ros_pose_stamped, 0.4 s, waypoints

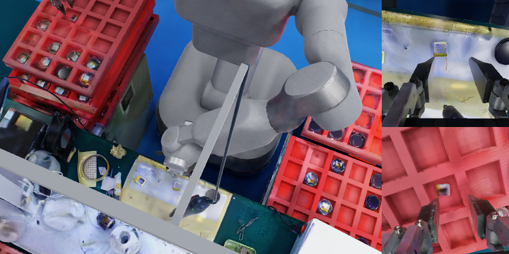R 45 -571 111, 0 0 -100, 98 -20 0, 36. L 431 34 83, 0 -2 -100, -14 99 -2, 40. Camera 736 191 1313, -35 -15 -92, -40 92 0
right_pose: {position: {x: 0.0448, y: -0.5705, z: 0.1111}, orientation: {x: 0.773, y: 0.634, z: 0.001, w: 0.000}}
right_gripper: {position: 0.0358}
left_pose: {position: {x: 0.4307, y: 0.0340, z: 0.0831}, orientation: {x: 0.069, y: -0.998, z: 0.010, w: 0.003}}
left_gripper: {position: 0.0404}

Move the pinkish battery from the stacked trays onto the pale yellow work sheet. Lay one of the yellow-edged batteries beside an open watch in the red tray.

right_pose: {position: {x: 0.0362, y: -0.5732, z: 0.0992}, orientation: {x: 0.774, y: 0.633, z: 0.001, w: 0.000}}
right_gripper: {position: 0.0350}
left_pose: {position: {x: 0.4386, y: 0.0225, z: 0.0696}, orientation: {x: 0.056, y: -0.998, z: 0.001, w: -0.002}}
left_gripper: {position: 0.0399}
